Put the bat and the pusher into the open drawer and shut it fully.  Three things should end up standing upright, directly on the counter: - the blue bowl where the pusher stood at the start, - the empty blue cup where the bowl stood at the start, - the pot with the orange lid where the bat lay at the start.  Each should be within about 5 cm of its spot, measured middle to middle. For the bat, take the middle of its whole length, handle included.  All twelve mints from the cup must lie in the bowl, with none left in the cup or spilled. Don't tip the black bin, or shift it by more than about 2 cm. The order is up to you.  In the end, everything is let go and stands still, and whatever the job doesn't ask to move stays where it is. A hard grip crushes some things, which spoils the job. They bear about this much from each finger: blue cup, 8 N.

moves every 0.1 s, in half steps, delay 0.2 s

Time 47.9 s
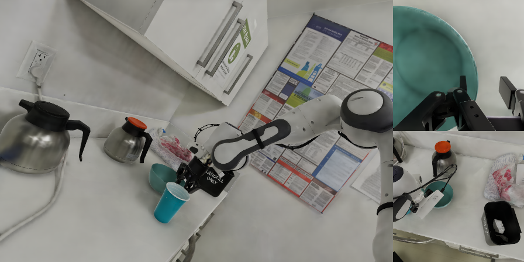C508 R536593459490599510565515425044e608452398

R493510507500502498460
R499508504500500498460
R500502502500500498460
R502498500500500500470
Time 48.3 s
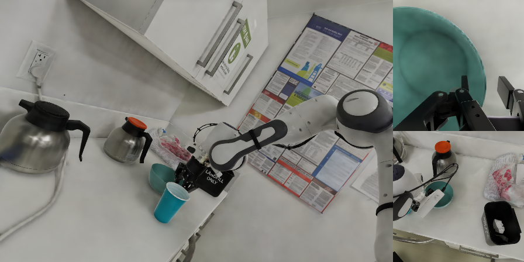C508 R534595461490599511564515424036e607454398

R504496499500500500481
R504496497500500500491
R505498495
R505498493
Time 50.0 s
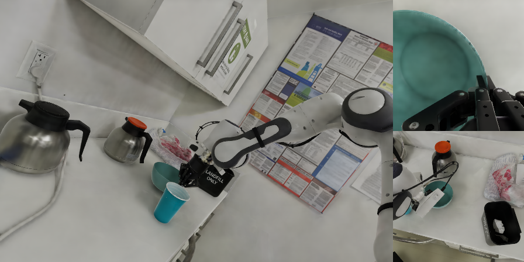C508 R536590461491599512563515424004e608451396

R498486500
R496488501
R494488503
R493486505
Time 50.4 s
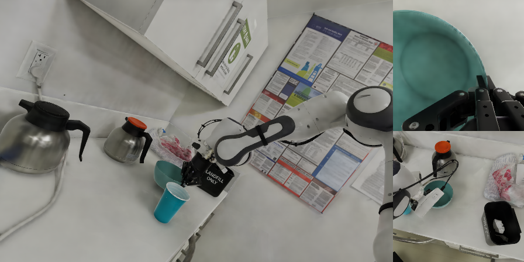C508 R537588461492599512563515424004e610449395

R495488505
R497490505
R498494502
R498498500
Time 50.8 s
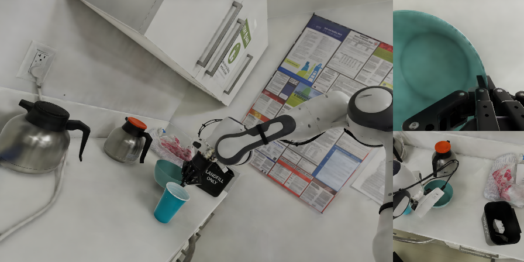C508 R537587461490599512563515424004e610449395

hold
hold
hold
hold
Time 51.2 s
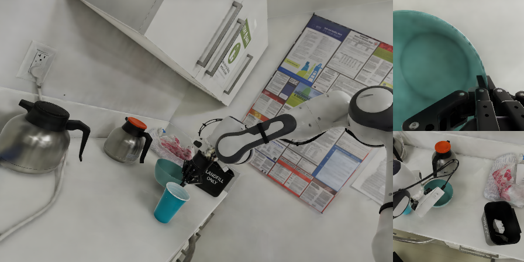C508 R537586461490599511564515424004e611449395

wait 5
R509502507500506500497
R518502512500510500497
R552502521500522498497
R581502529500534498497
R611502530500538498497
R631500528502536500497
R626502518502530502497
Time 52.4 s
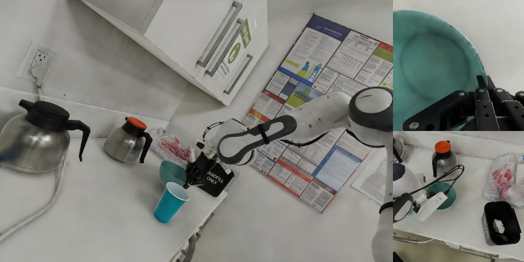C508 R543587465492599511557514419004e612448395

R613506512505524503497
R577520503505516503497
R548530499505510503497
R522530497505506503497
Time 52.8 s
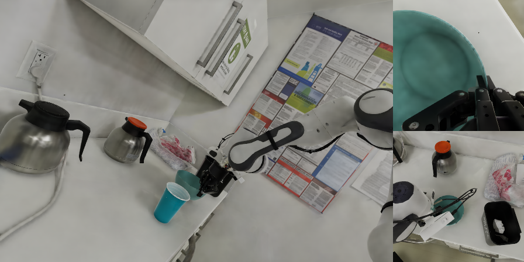C508 R561589469494599511545512412004e617446395

R506528497505504503497
R500522500505504503497
R498516502504504501497
R499512504504504501497
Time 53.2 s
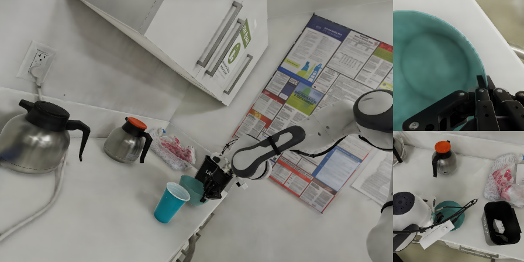C508 R566592468494599511543512411004e618447396

R497508507506502501497
R497506507506502501497
R497506507506502501497
R498508502
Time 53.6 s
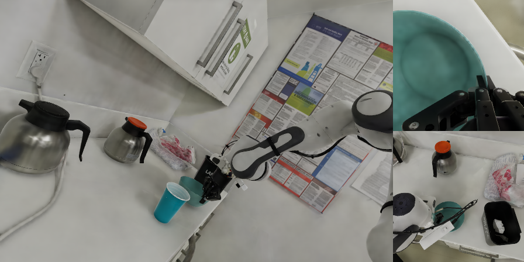C508 R566593468494599511543512411004e618447397

R500506500
hold
hold
hold
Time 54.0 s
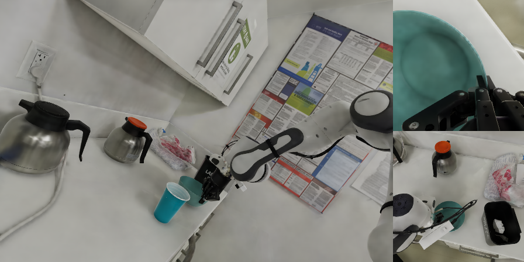C508 R566594469494599513542514411004e617448397

hold
hold
hold
R500498500500500500532
R500498500500500500532
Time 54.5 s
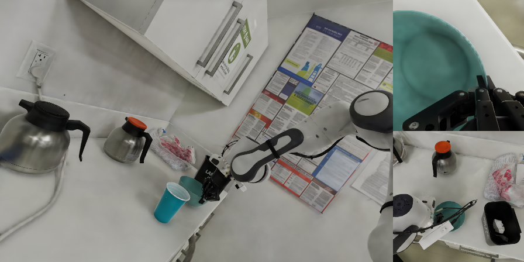C508 R566594469494599513542515411004e617448397

R500498500500500500529
R500498500500500500519
R500498500500500500510
hold
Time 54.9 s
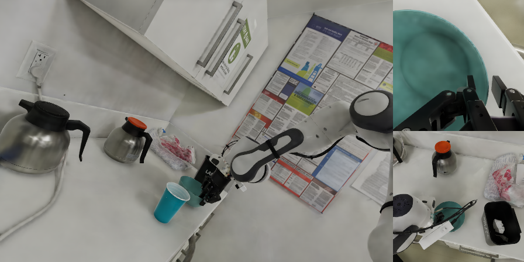C508 R566594469494599513542515411036e617448397

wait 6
R502486498
R501474496
R502442486502498498500
R504414473501496496500
R496398442509486480500
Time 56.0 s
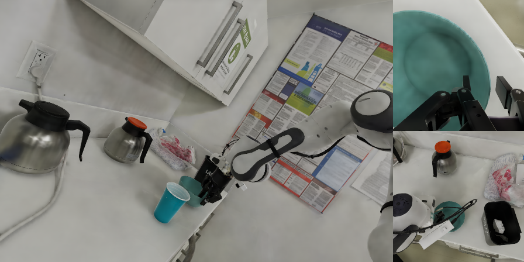C508 R565592470494599515542516411037e618446395

R486390417518478469500
R472404389530468455500
R465420372539462446500
R461436366545458445540
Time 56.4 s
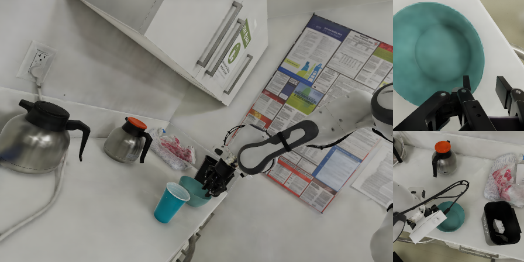C508 R562577462503597524554518418037e618439383

R459446371549456445540
R456452375551452448540
R450456378551450450538
R446464378552446456529
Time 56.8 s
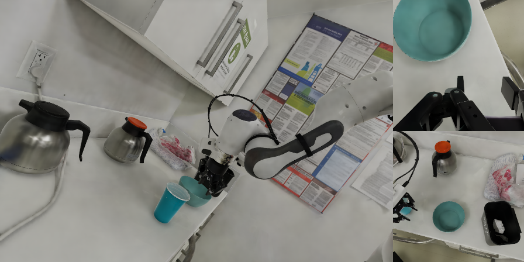C508 R554570444519587546575518436055e615434370

R444472381553444458519
R448490390551440464509
R451508396550438467500
R459532415545438473500
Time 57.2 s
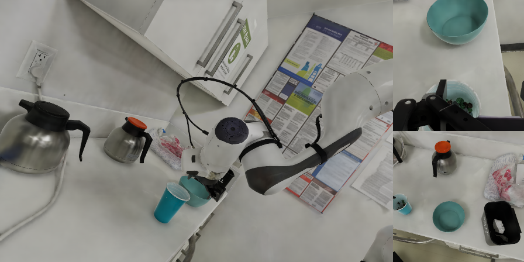C508 R544565424518566573593513466088e611434361

R468548430538442480500
R477554451530450486500
R485552464523458489500
R491540477517470491500
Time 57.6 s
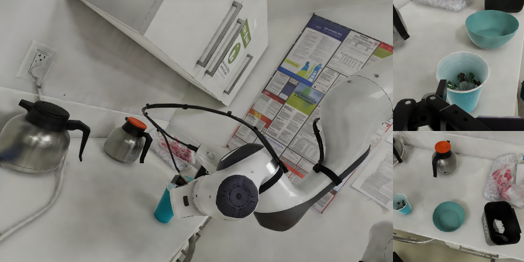C508 R537567410496546589600505501088e604436357

R494530485511480494500
R495516491508490497500
R497508496506496499500
R498504498
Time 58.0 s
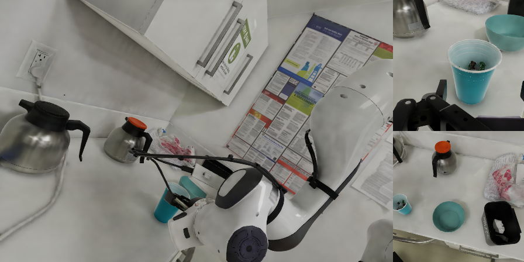C508 R536573406483539590598501518088e598439357

hold
R502504498
R502506498
R502506498
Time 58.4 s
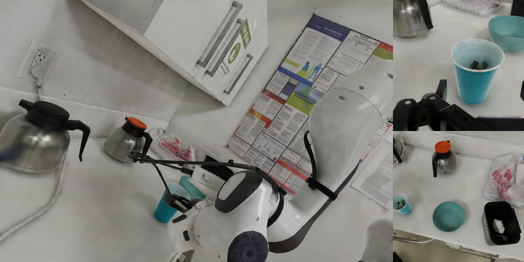C508 R535573406481538590598501520088e597439357

R500506498
R500504500
hold
R496500503
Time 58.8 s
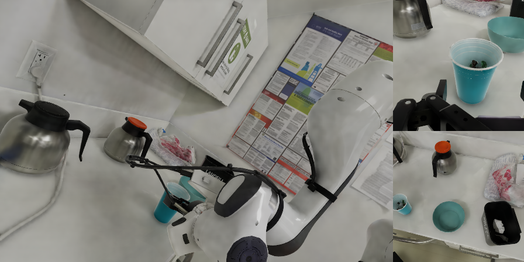C508 R536574406481537591598500520088e597440357

R496498503
hold
hold
hold
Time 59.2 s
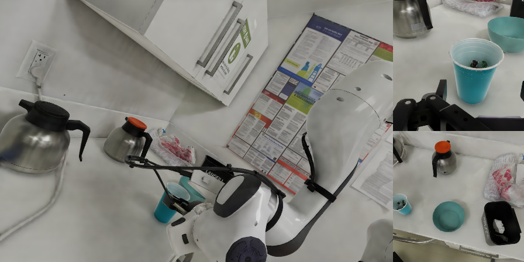C508 R535574406481537591598501520088e596440357

hold
R500514502
R501526504
R497562510
R495594519
R489614536
R485624551
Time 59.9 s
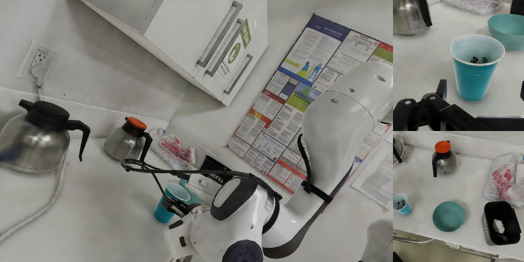C508 R535577406482537591598500520088e593443359

R483600561
R479574568
R482542557
R484520545
